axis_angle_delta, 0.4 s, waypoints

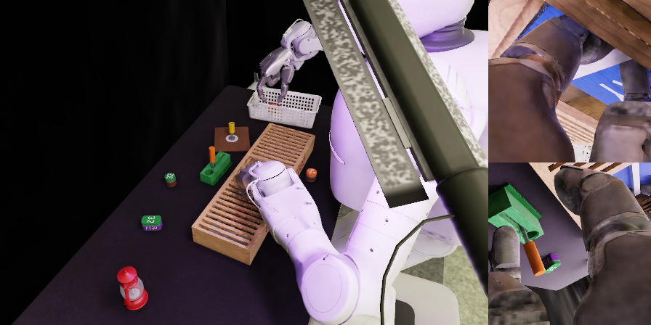R 419 -243 170, -12 32 -94, -94 -34 0, 36, tips -50 -72 200, -47 -116 200, -26 -77 96, -5 -81 91, 14 -87 80. L 327 51 51, -8 -36 -93, 97 -23 0, 9, tips -38 87 191, -38 103 191, -22 72 103, -2 75 100, 16 82 88. Camera 82 756 804, 30 -69 -66, -91 -40 1

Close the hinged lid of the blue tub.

right position: 0.0 0.0 0.0; gripper: 3.8; thumb: 0.0 -0.1 0.0
left position: 0.0 -2.2 0.0; gripper: 0.0; index: 0.0 0.0 0.0; little: 0.0 0.0 0.0
